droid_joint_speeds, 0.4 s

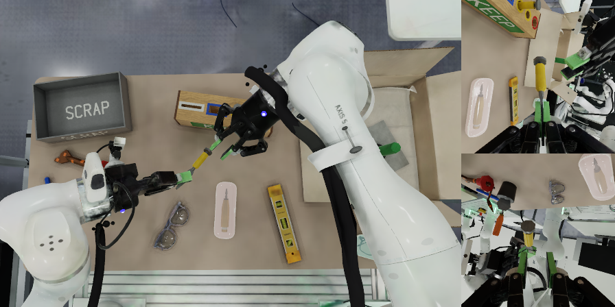R joints 28 34 -11 -69 59 79 52, 530 32 236, -52 66 -54, -65 -72 -24, 28. L joints -6 -18 -10 -142 -85 128 22, 468 109 226, 24 -86 -45, 20 -41 89, 4. Camera 445 -2 904, 11 1 -99, 1 -100 -1

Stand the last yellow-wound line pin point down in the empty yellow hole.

[0.00, 0.00, 0.00, 0.00, 0.00, 0.00, 0.00, 0.68, -0.04, 0.01, -0.01, 0.01, -0.08, -0.01, 0.17, 1.00]
